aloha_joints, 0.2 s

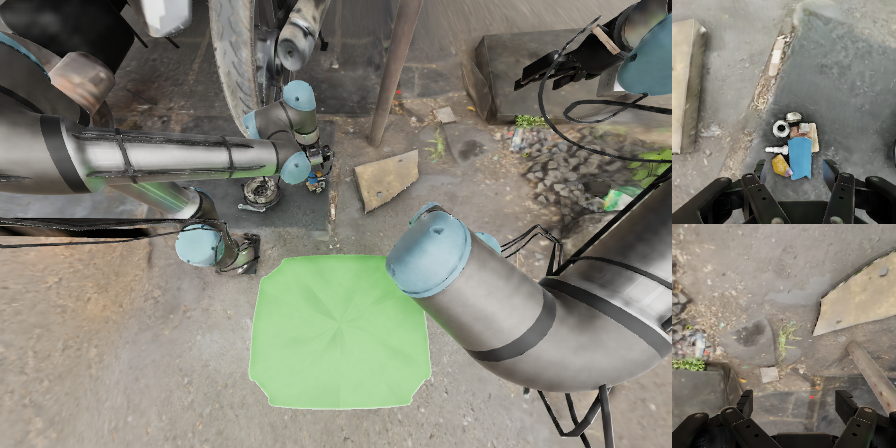R joints 46 -127 108 -93 -71 -42, 373 -468 413, 48 0 -88, -3 100 -2, 88. L joints 32 -88 122 -124 -90 -78, 346 111 96, 0 0 -100, -35 94 0, 66. Camera -110 6 744, 32 1 -95, 3 -100 -1
[0.560, -1.540, 2.126, -2.159, -1.575, -1.367, 0.75, 0.802, -2.210, 1.890, -1.630, -1.234, -0.733, 1.00]

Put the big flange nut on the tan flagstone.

[0.429, -1.572, 2.222, -2.224, -1.574, -1.521, 0.43, 0.802, -2.210, 1.890, -1.630, -1.234, -0.733, 1.00]
